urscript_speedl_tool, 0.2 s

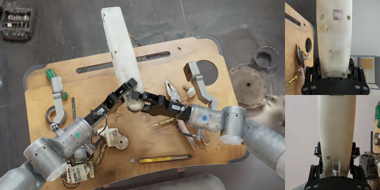R -16 836 240, -96 -19 21, -20 98 -6, 53. L -33 835 268, 72 12 69, 13 -99 4, 61. Camera 991, 0 96 29, 100 0 0

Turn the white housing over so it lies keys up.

speedl(in_tool([-0.005, 0.001, -0.002, 0.00, 0.00, 0.00]), a=5) # right
rq_move(212) # right
speedl(in_tool([0.000, 0.000, 0.000, 0.00, 0.00, 0.00]), a=5) # left
rq_move(0) # left
